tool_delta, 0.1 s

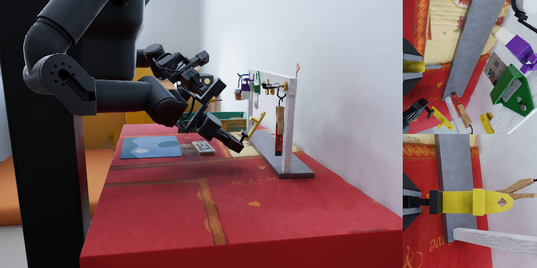R 102 265 924, 81 58 2, -1 5 -100, 14. L 25 160 1181, 67 55 -50, 1 -67 -74, 15. Camera 334, 0 24 97, 100 0 0

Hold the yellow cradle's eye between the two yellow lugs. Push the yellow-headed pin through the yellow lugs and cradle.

R506481510501510498486 L508521521496501495485
